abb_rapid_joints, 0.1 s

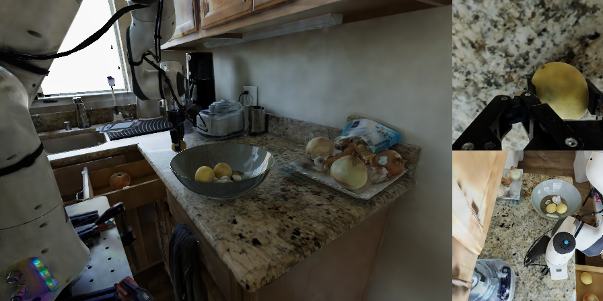R joints 2 34 40 -115 -32 139 -81, 451 392 23, 0 0 -100, -60 -80 0, 53. Camera 112 -474 348, 52 77 -36, 82 -57 -3
MoveAbsJ [2.2,34.3,39.7,-115.2,-32.5,139.2,-81.1], vmax, fine, tool0;
g_MoveTo 53.2;

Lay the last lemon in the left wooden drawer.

MoveAbsJ [1.8,33.8,40.1,-115.6,-32.1,139.1,-81.3], vmax, fine, tool0;
g_MoveTo 12.6;
